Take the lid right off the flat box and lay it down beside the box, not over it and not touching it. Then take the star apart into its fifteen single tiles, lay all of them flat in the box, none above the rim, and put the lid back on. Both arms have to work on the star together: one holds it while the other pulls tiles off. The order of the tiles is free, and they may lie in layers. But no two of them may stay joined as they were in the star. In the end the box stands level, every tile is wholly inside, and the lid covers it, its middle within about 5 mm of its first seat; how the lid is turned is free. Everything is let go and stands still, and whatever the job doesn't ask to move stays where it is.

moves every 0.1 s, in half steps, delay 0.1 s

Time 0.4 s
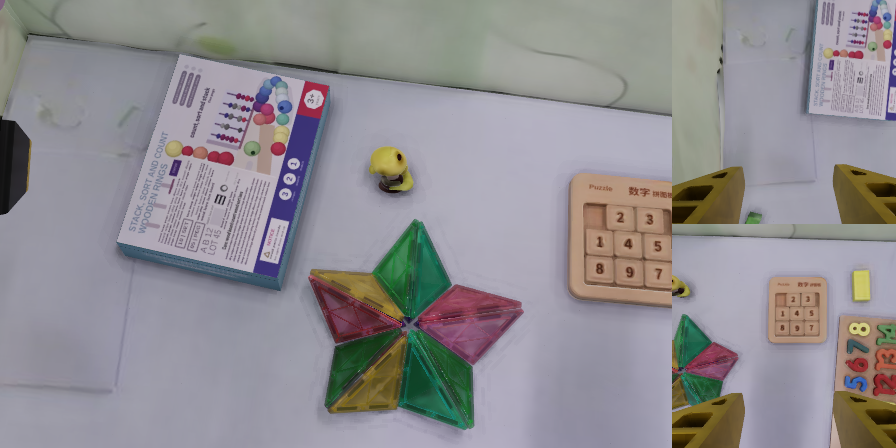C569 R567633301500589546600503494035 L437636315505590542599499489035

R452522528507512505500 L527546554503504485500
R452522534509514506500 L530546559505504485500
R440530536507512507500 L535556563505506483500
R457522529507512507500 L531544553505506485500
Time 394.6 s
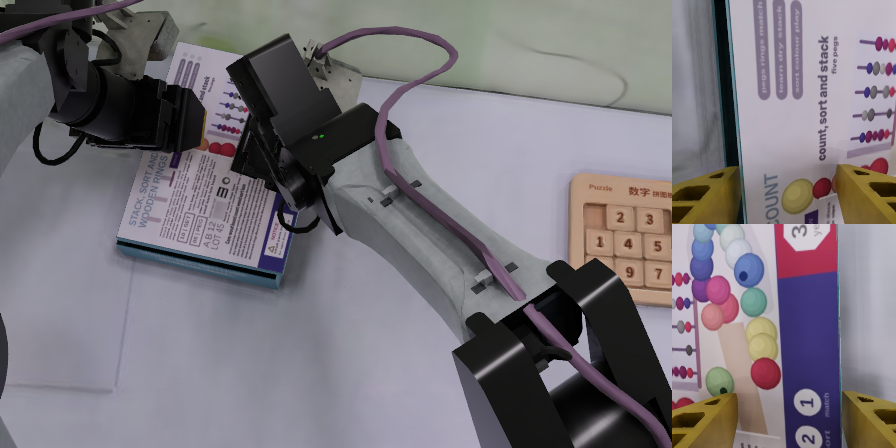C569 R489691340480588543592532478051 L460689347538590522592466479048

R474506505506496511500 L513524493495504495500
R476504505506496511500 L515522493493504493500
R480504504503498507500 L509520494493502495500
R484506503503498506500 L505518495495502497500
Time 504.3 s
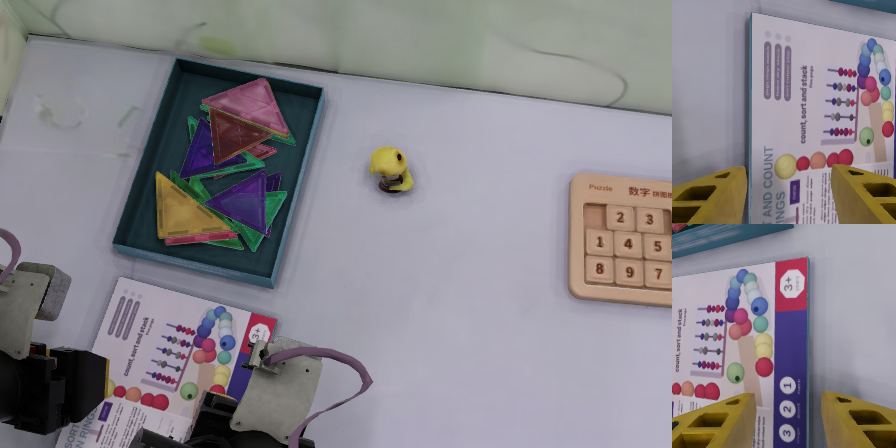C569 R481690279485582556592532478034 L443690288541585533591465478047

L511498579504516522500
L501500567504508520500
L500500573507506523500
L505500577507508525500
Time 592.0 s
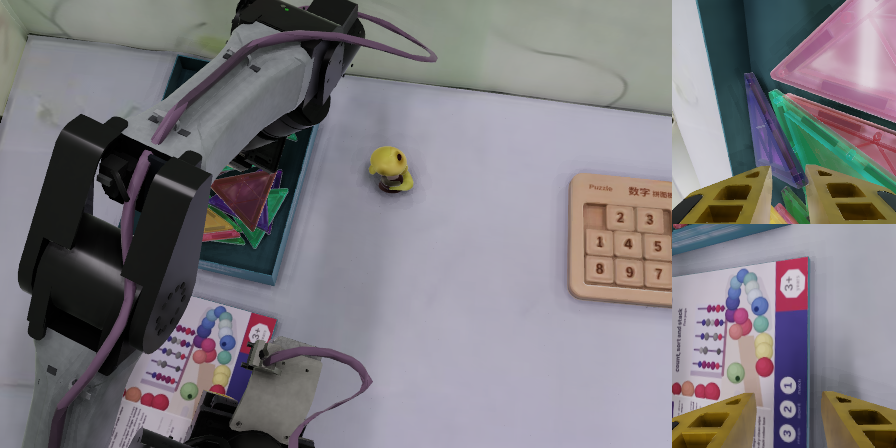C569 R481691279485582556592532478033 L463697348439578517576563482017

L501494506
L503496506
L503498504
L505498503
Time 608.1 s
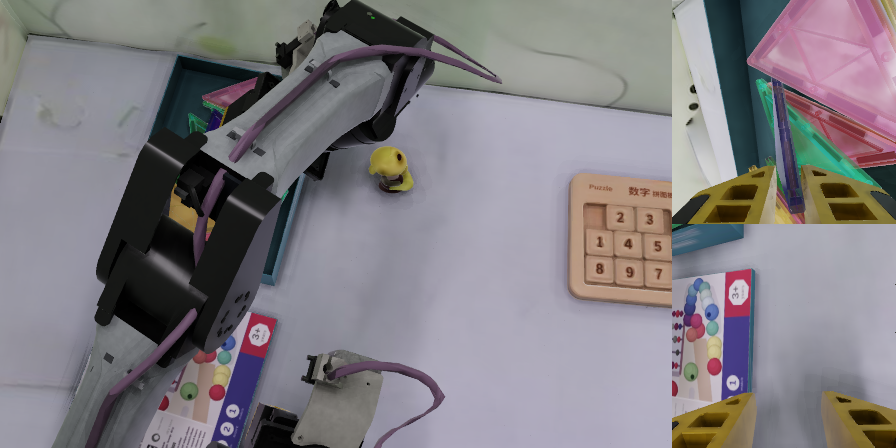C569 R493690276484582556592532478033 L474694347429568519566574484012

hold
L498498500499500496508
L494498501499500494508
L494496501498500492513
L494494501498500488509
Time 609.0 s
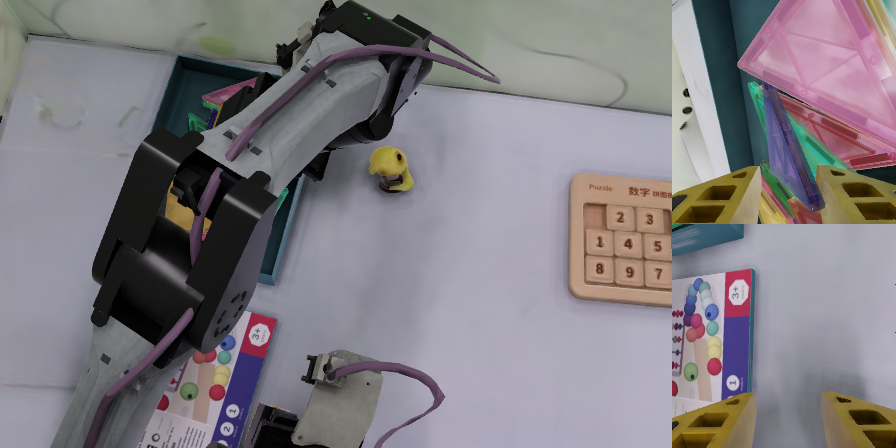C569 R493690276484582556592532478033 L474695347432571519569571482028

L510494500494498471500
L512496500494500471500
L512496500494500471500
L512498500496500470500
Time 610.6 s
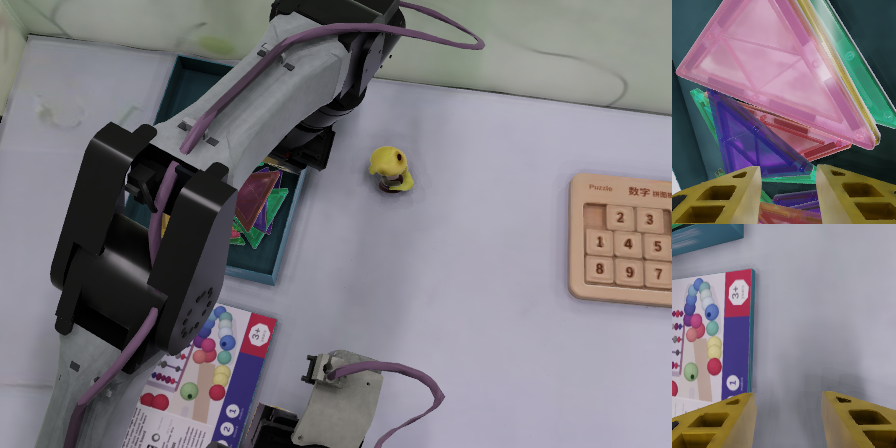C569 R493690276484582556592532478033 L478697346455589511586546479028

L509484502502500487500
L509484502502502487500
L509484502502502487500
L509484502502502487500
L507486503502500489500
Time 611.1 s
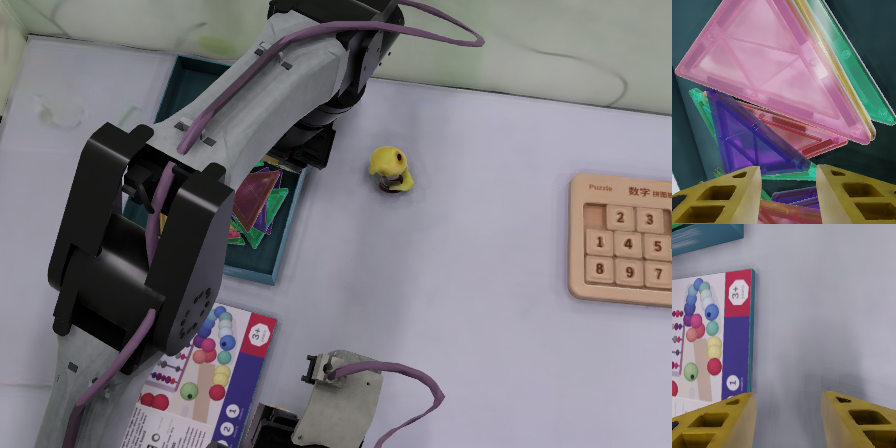C569 R493690276484582556592532478033 L479696346458590511587544478028

L503492504503500493500
hold
L496504501
L496504501
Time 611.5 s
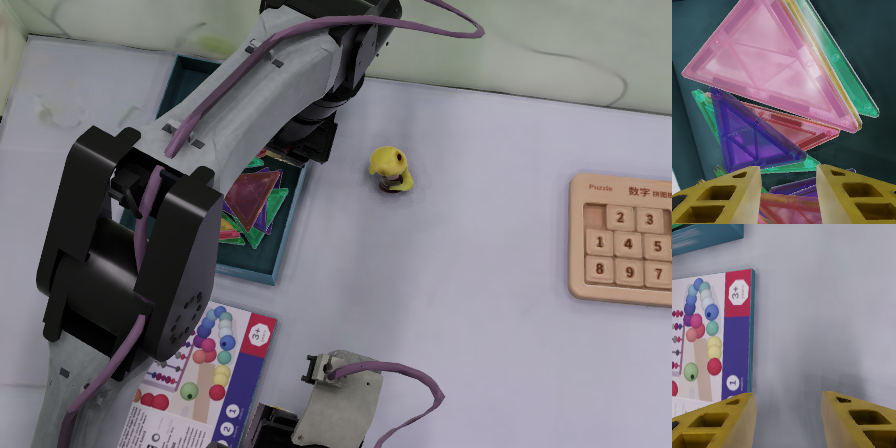C569 R493690276484582556592532478033 L480695347461591512589541479028

hold
hold
hold
hold
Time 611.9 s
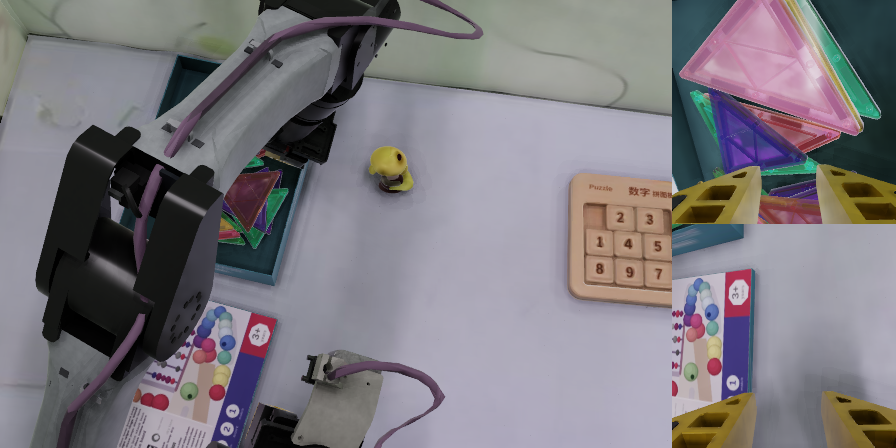C569 R493690276484582556592532478033 L479695347461591512589541479028

L498494500
L496490501
L496478501
L494468501
L489454496497500493506
L484442491495502483506
L478436480492502469509
L474438470488502460507
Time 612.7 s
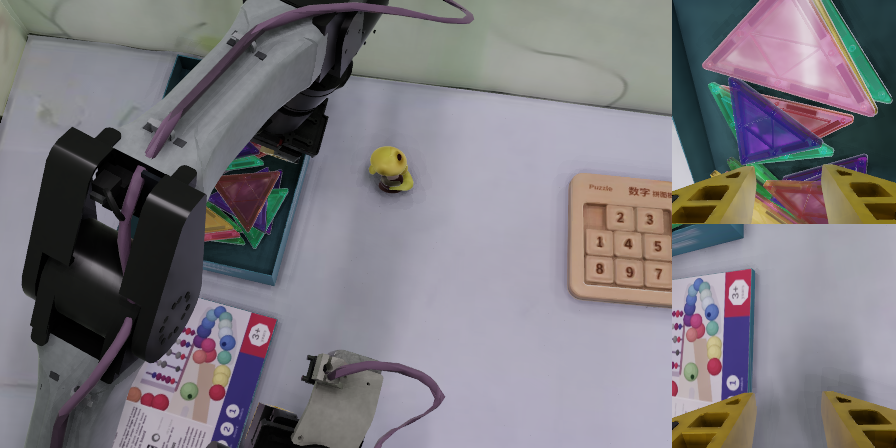C569 R493690276484582556592532478033 L477690346465593511590537478035

L474452462483504454508
L481464463480508451500
L494484469481510457500
L503494475485510464500
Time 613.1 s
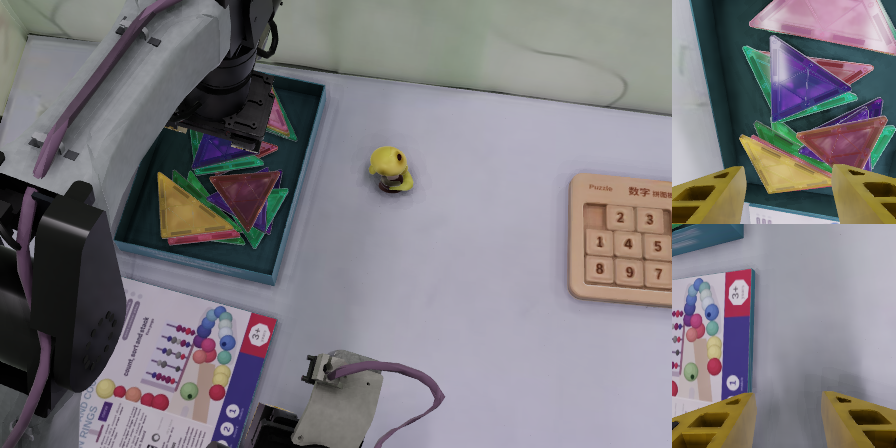C569 R493690276484582556592532478033 L469680342487599505597514478044

L510500478488510472500
L513502481490508478500
L512500488493506485500
L511496494496504489500
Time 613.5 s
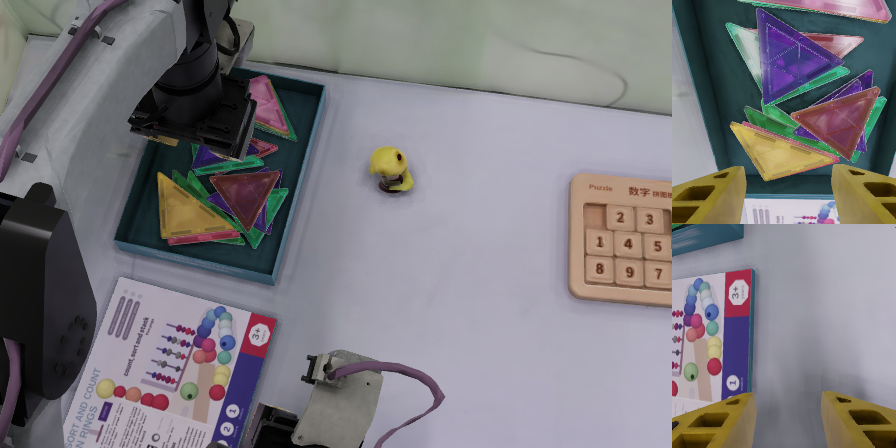C569 R493690276484582556592532478033 L468680339497600500597503475044

L511496496498504492500
L509496496499502494500
L507496497
L506498497
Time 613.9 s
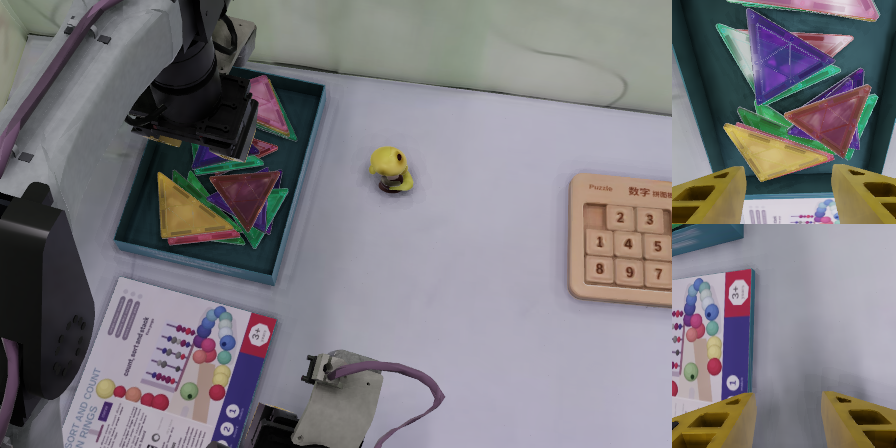C569 R493690276484582556592532478033 L469680339499600499597501474044

L504500497
hold
hold
hold
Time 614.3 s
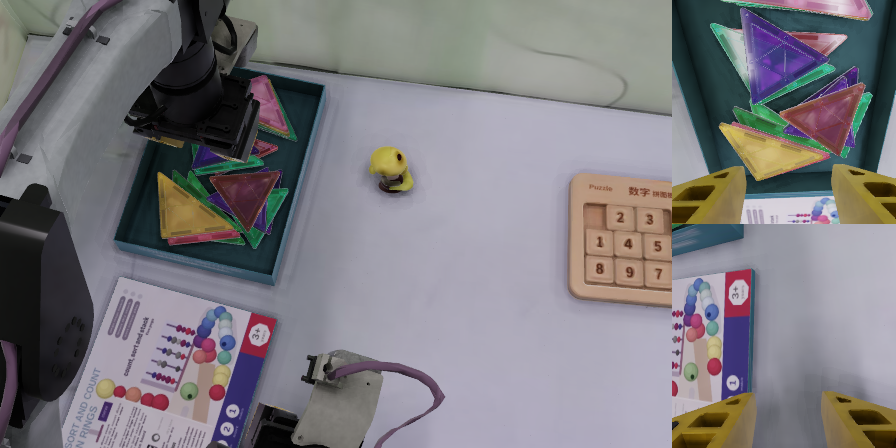C569 R493690276484582556592532478033 L469680338500600499597499474044

hold
L494502489502500498490
L487504476505500495490
L474506458510498488494
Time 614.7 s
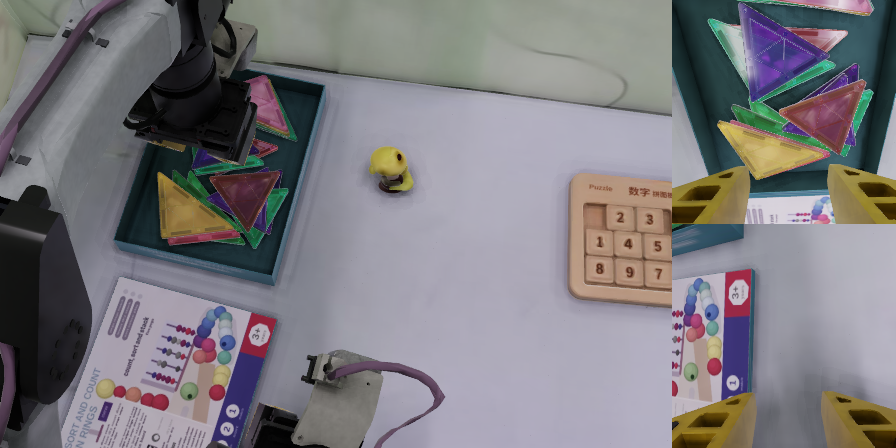C569 R493690276484582556592532478033 L469681337501600498597499474037

L466504452515496483500
L464504450520496480500
L466504454522498479500
L472506463522500479500
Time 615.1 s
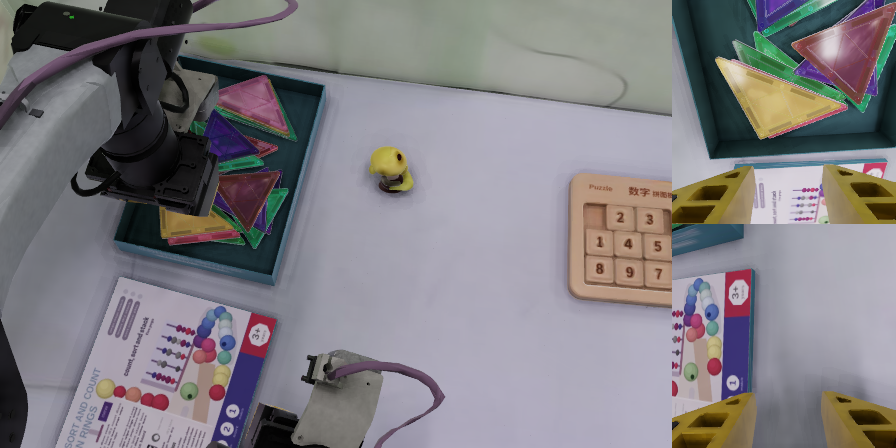C569 R493690276484582556592532478033 L462681324507600501597493477034

R492498502 L472506463522500477500
R484496501 L472508459522500477500
R476494503 L471508455522500477500
R463488507 L470506453522500477500
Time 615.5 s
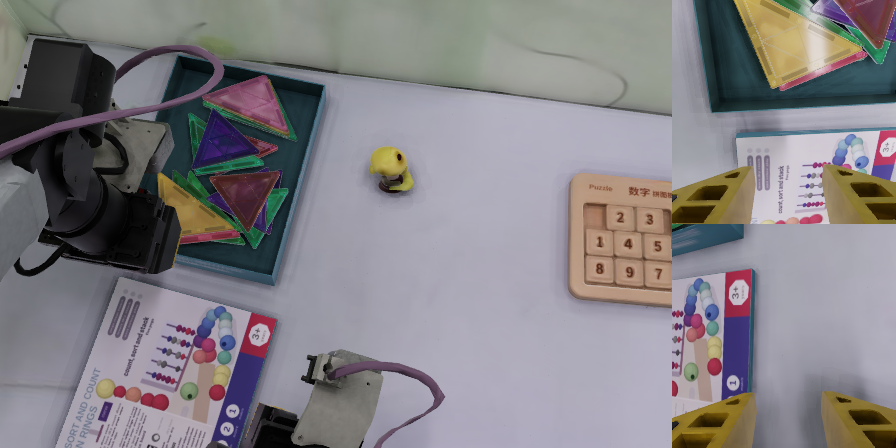C569 R492690276484582556592533478033 L454683310518598511597485479034

R451486510500502500500 L470506453522502477500
R447484508 L470508453520502478500
R448494504500502498500 L472510450520504478500
R456504503 L474512452518506478500
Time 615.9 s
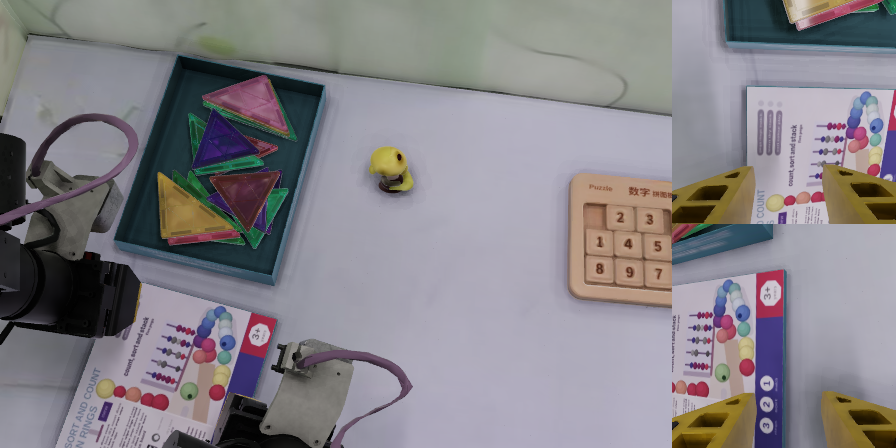C569 R485687278484581556591534477033 L447684299527594521596477482034

R462512503499504496500 L479512457517508480500
R474512503 L491506477513510485500
R482512501 L499508482509512486500
R490514500 L500512482508510486500
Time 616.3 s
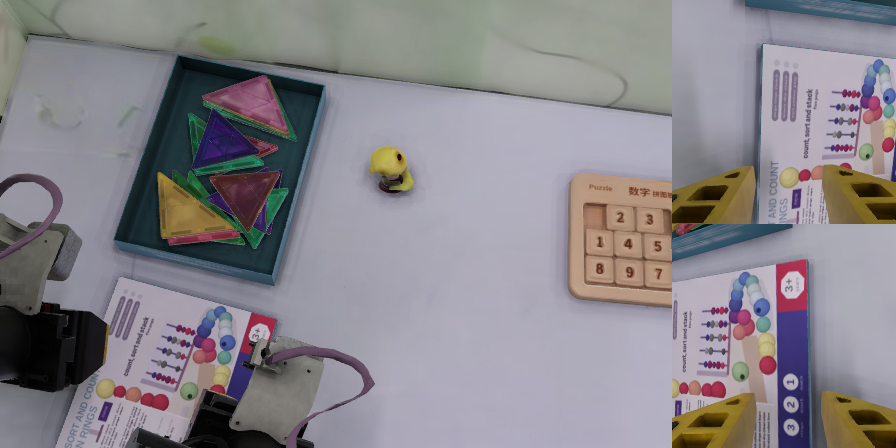C569 R481689278485582555591533475033 L443686293532591527594472481034

R490516500 L496516478508506486500
R488518500 L498512480506506489500
R488518500 L502508487506506489500
R490516500 L505508493506506491500
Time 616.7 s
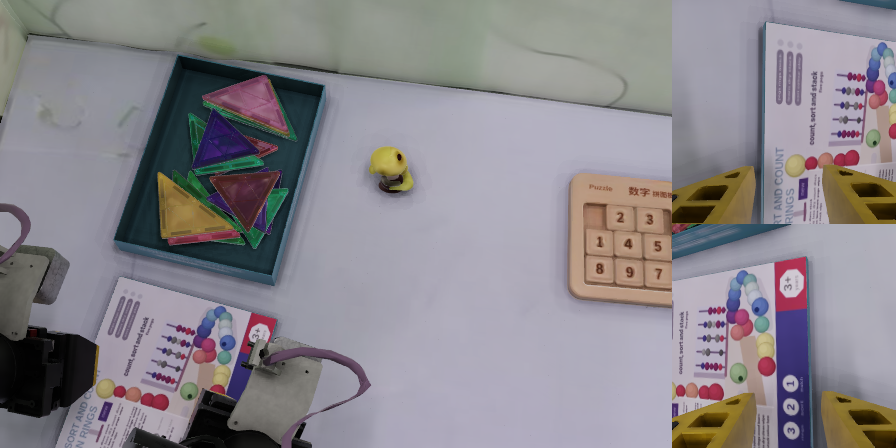C569 R481690278486582555591533475033 L441688290536589530593469479034

R491512498 L505512495504506491500
R493510497 L506514497504504491500
R495512497 L502514500506504491500
R495512497 L503512504504502491500
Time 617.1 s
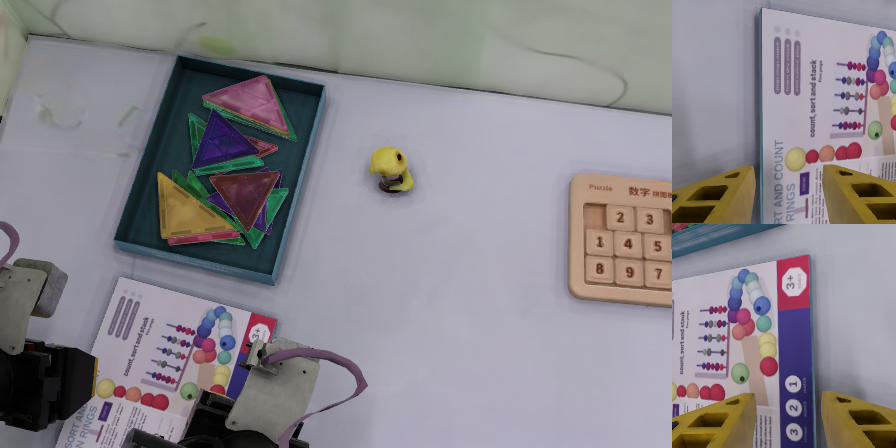C569 R480690278485582555591533475033 L441690288538587530592467478034

R496510499 L503508506505504493500
R498506498 L504504509503504493500
L503502507503502493500
L503502507501502494500
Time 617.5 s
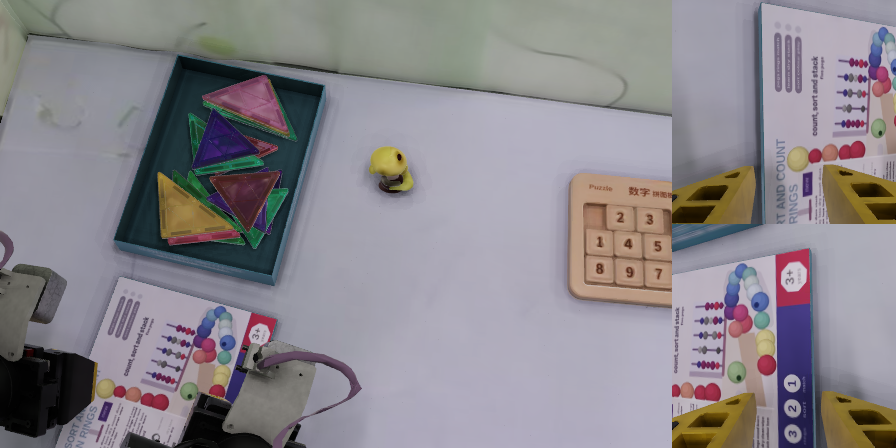C569 R480692278486582556591532475033 L440691287539586531591467477034

L503502507
L503502506
L503498506
L501498504
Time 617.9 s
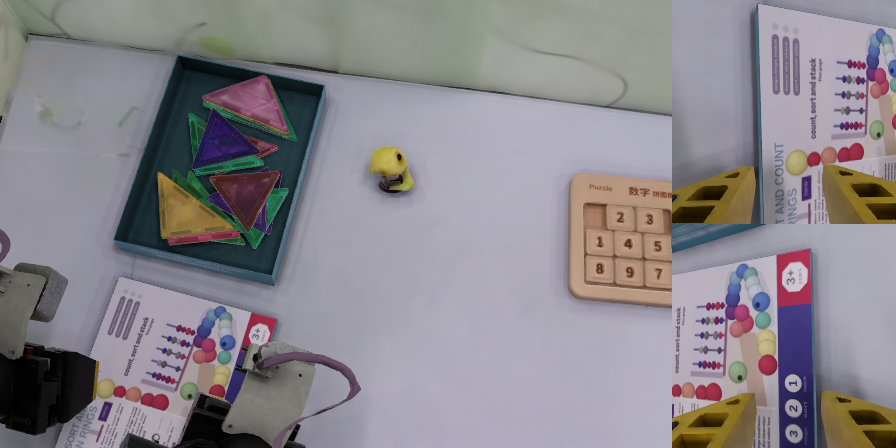C569 R479692278486582556591533475033 L441691288542585531590464476034

hold
hold
hold
R500514500 L498512502502498502500
R502526498 L496524503
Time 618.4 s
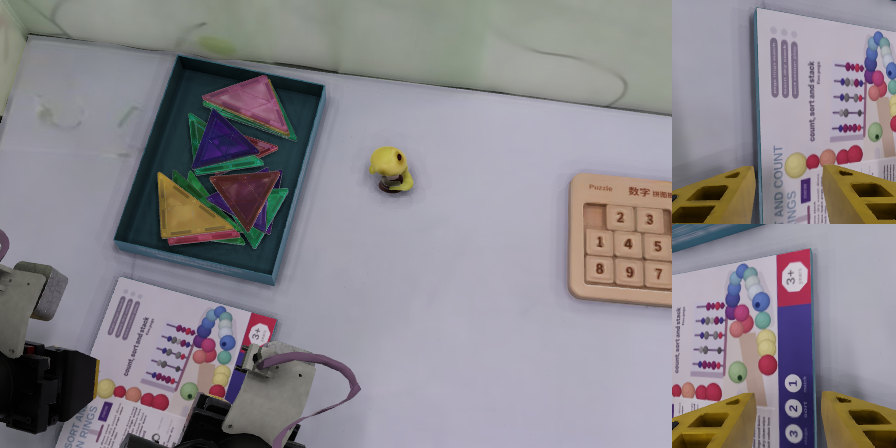C569 R479692278486582556591533475033 L441691288542585532590464476034

R502528498 L498526500
R504528497 L498528500
R500522500 L498524502
R498520500 L498524500
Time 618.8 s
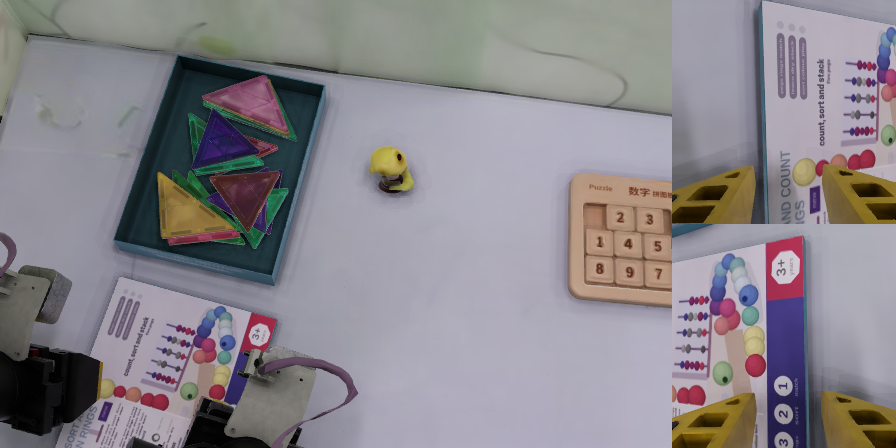C569 R480696278487582556592532475033 L441695288542585532590465476034

R498520500 L500522500
R498520500 L500520500
R500516500 L500518500
R498514502 L504516497
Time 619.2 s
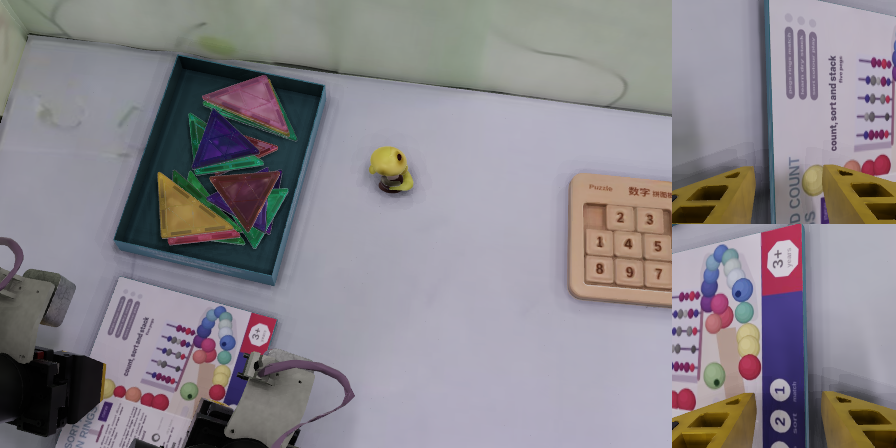C569 R479699278486582556591532475033 L441698289542585533590465475034

R496512503 L507514497
R496508503 L507510497
R498504500 L506506497
L504504497
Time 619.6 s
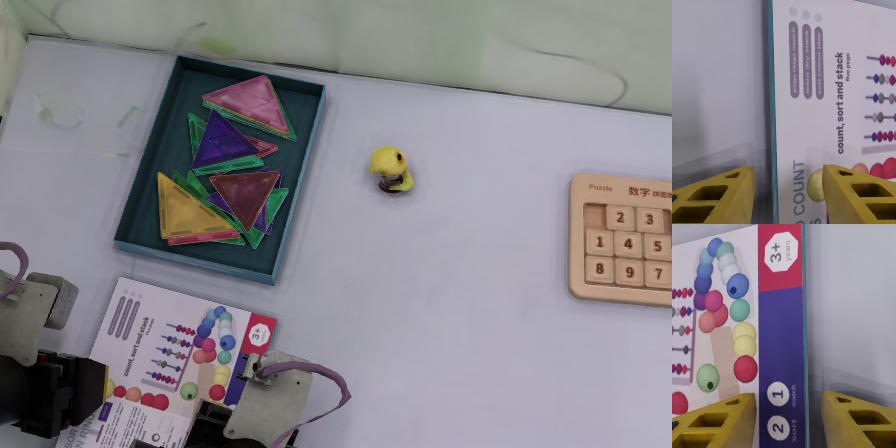C569 R479700278486582556591532475033 L441699288541585533591466476034

L504504497
L505504495
L505504495
L505504495
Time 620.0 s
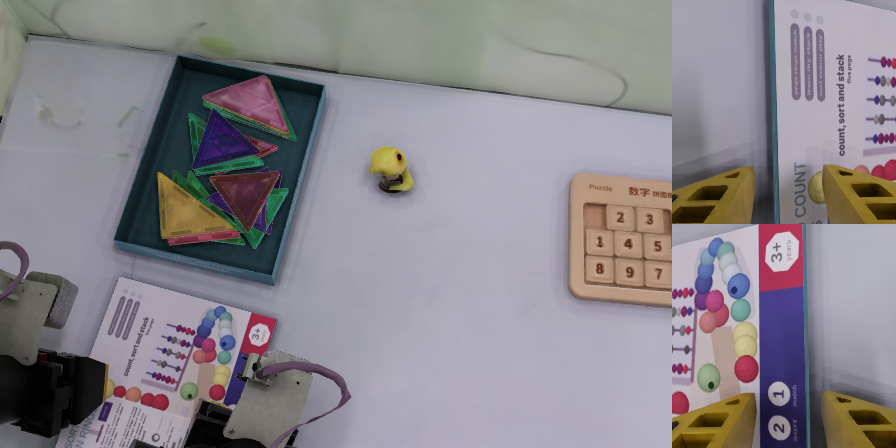C569 R479700278486582556591532475033 L441699289541585533591466476034

hold
hold
hold
hold
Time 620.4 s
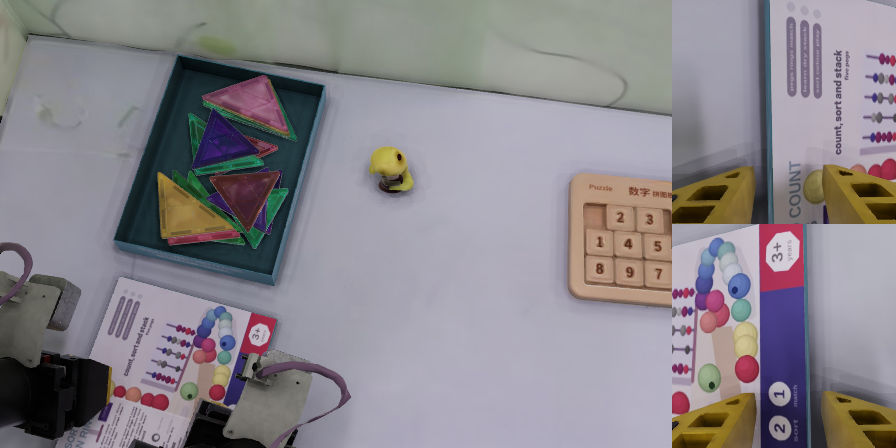C569 R479700278486582556591532475033 L441700288541585533591465477034

hold
hold
R496502501 L506500497
R490502502 L509500496
R490502502 L509502496
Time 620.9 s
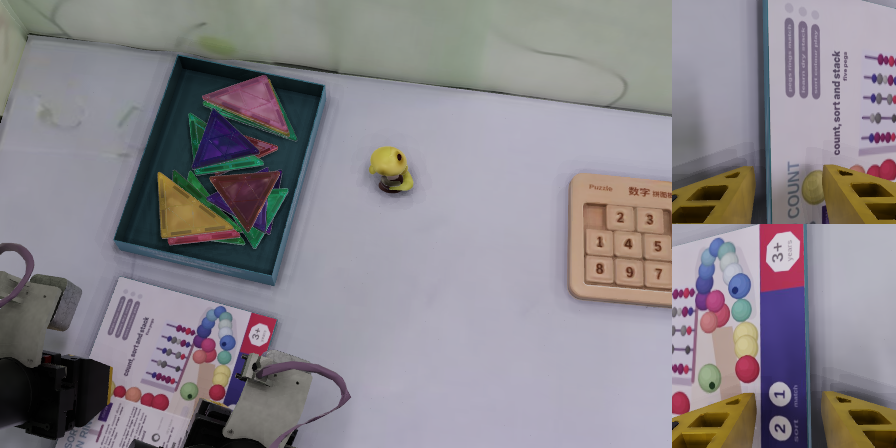C569 R479700278486582556591533475033 L442700288542585533591465476034

R490502502 L504502499
R494502499
R494502499
R494502499
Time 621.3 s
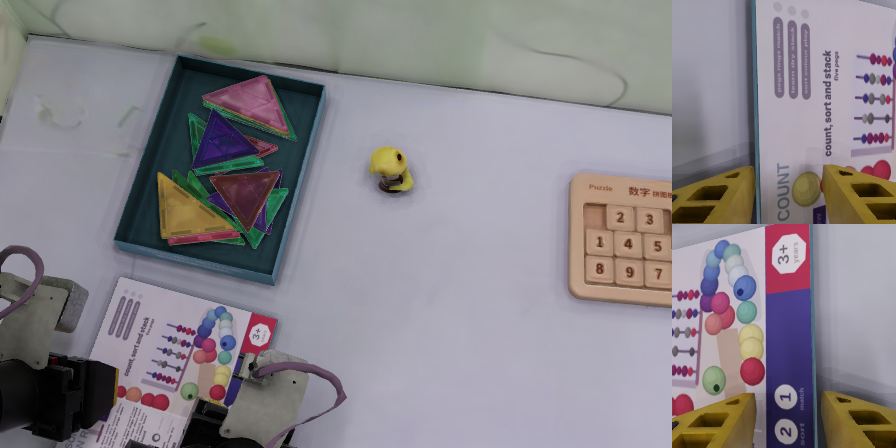C569 R478700279486581557591533475033 L443700288542585533591465476034

R494502499
R495502497
R497502496
R497502496
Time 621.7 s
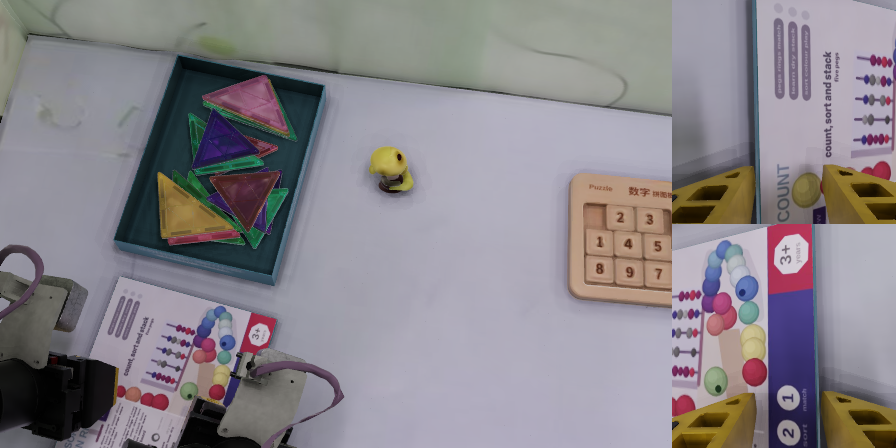C569 R478700279487581557591532475033 L443700288541585533591465476034

R497502496
R497502496
R499502496
hold
hold
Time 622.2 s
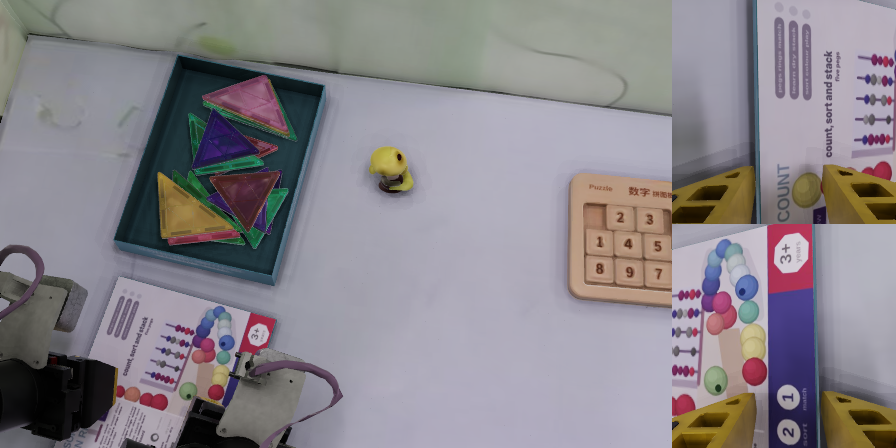C569 R477700279486581557591532475033 L443700288541585533591465477034

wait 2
R488498500499500504500 L509500492497500496500
R478492502502500508500 L516500489497502494500
R466486505503498514500 L523500483494502491500
R456478506504498520500 L528498478491502485500
R456474506504498520500 L527494481493502485500
R454468507504498520500 L525488483493502485500
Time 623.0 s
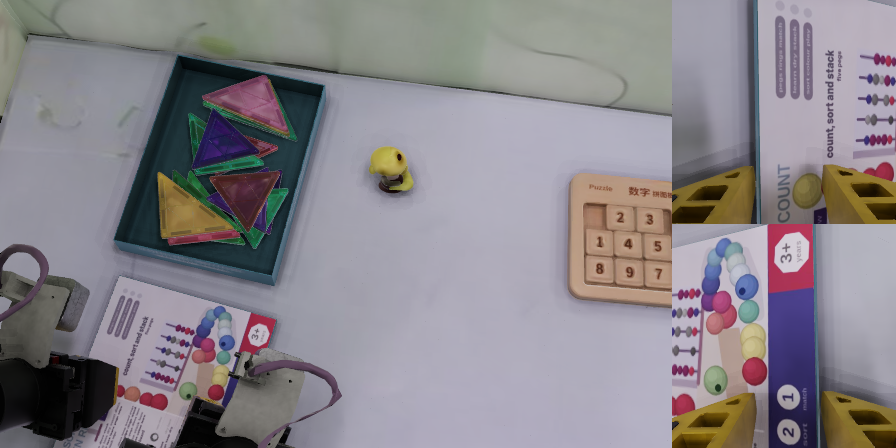C569 R477700279487581556591532475033 L443700288540585533591466476034

R453456507504498520500 L523478483493502485500
R451444510504498520500 L524468485493502485500
R453428511506500519500 L524452485493502487500
R456414515510500520500 L524444485495502487500
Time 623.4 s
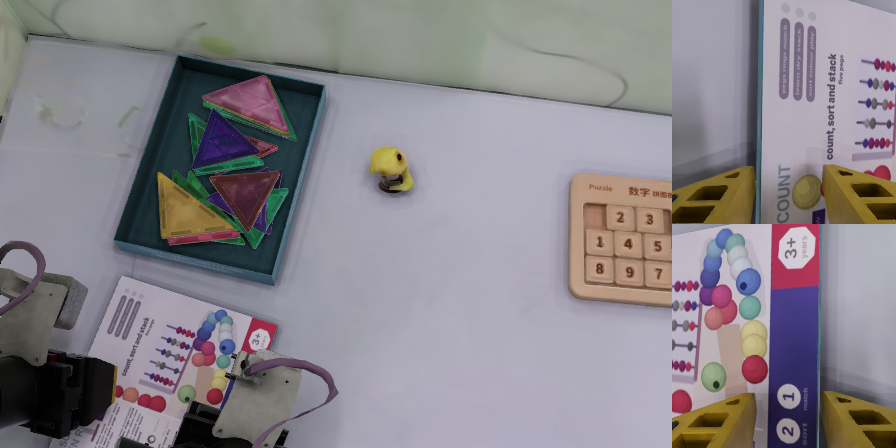C569 R476700277487584552592530475033 L443697289540585533591466476034

R463400521512500520500 L528434484493502485500
R468388527514500522500 L529432482491502485500
R472382536514500520500 L533432492491502483500
R476382545514500520500 L535434499491500485500
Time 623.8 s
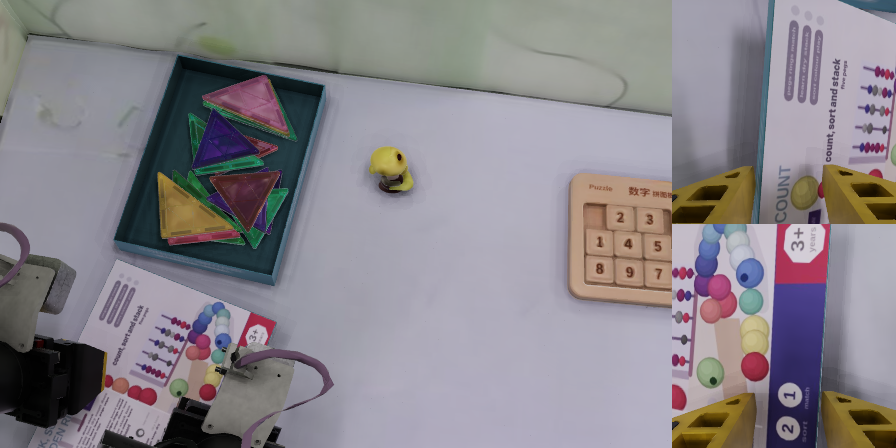C569 R475693277486585551592530474033 L442689290540585534591468475034

R482390563516498517500 L537444513489500484500
R484396574518498519500 L536452526489500484500
R483408591518496519500 L536464540487498484500
R481418600518494519500 L537472552487498486500
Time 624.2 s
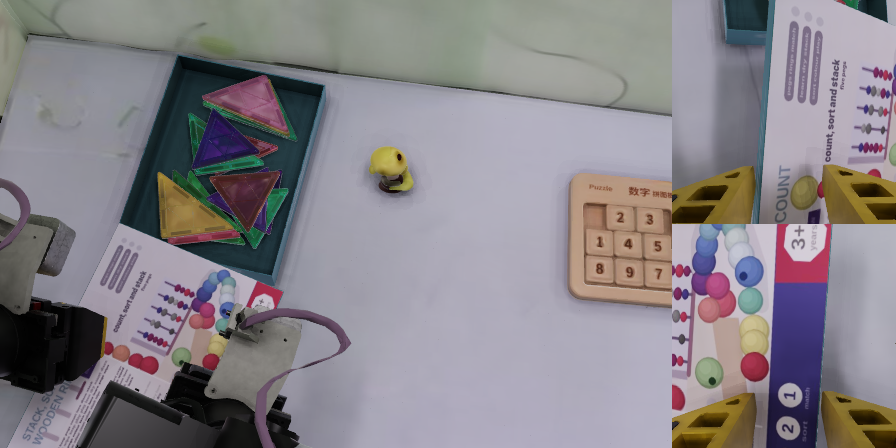C569 R478685285488585550592529473033 L445680297541585534590466474034

R478426608520492519500 L537478564492496489500
R475434613522490520500 L537482572494496489500
R467444592522490518500 L529486555496496491500
R465450594522488518500 L528486560498496490500
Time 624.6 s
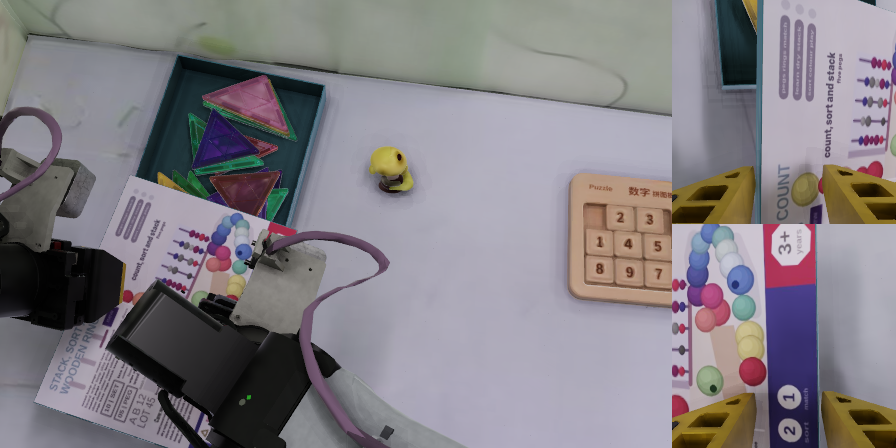C569 R483682299488586550591529471033 L449679308542585530590464475034

R464450599522488518500 L529486568498498490500
R464448597522490520500 L531486565500500490500
R465446605522490520500 L534486571502500489500
R468446608522488520500 L535486573502500491500
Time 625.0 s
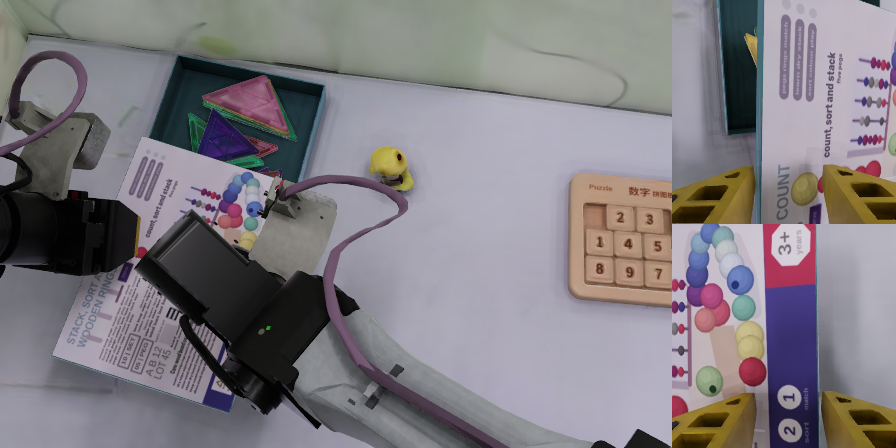C569 R484683308488586550592529472033 L450679317542586530590464477034

R466446598522488518500 L533484565500500492500
R469446602524488518500 L537486572500500492500
R470448606524488518500 L537488572500500492500
R467448590524488518500 L534490559500502492500
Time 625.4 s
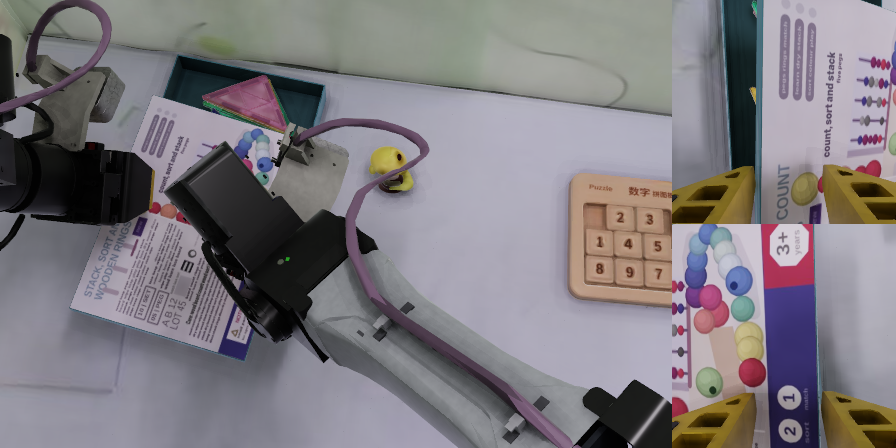C569 R487682319487586549592529473033 L453679329541586531591464478034

R467450592523488516500 L536492558502502491500
R469450592523488516500 L536492560500502492500
R470452596523488516500 L539494566500502490500
R473456591521488516500 L542496561500504490500
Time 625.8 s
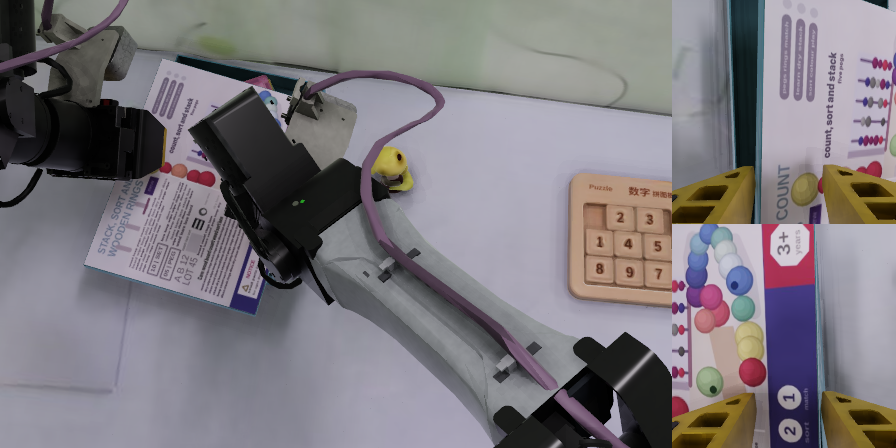C569 R489683330486586550592530474033 L455679339540586532591465479034

R468460576521488514500 L537502544500504490500
R464464566521488514500 L533504534500504490500
R463468548521490514500 L532508516500504490500
R465472537523490514500 L531512504500506492500
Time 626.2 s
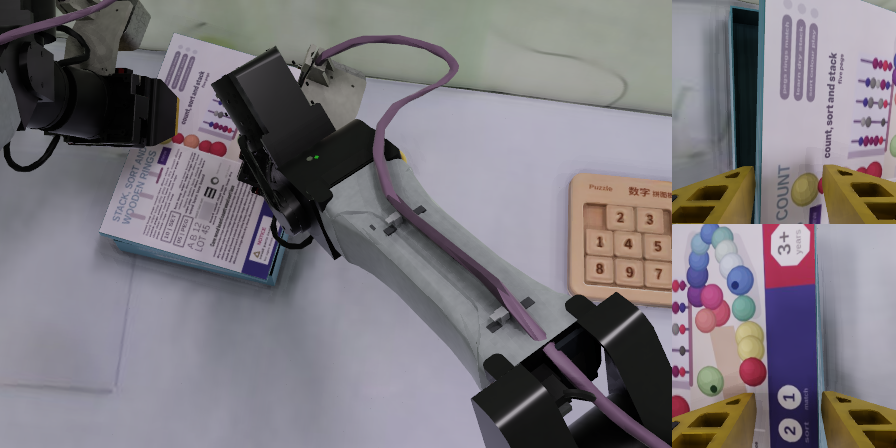C569 R491685337486586549592530475033 L456681346540586531591465480034

R463476532523492516500 L530516498502506491500
R465486527523492516500 L529526492500506490500
R466492525521492514500 L531532490498506490500
R465492527521492514500 L529530494498506490500
